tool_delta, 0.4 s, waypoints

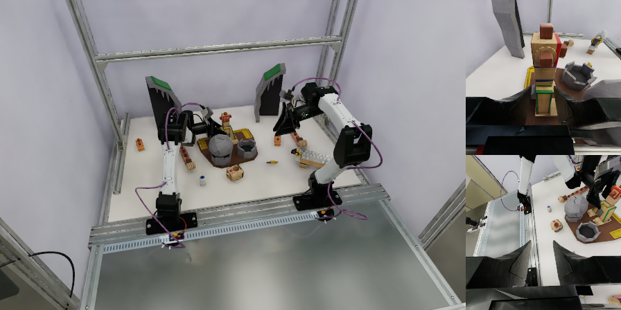R 169 720 901, -94 31 -13, -4 29 96, 46. L -56 910 1149, 94 2 33, 33 -3 -94, 48. Camera 999, 0 69 73, 100 0 0

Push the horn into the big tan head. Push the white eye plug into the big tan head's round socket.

R425569502490462486501 L505511389514472506507
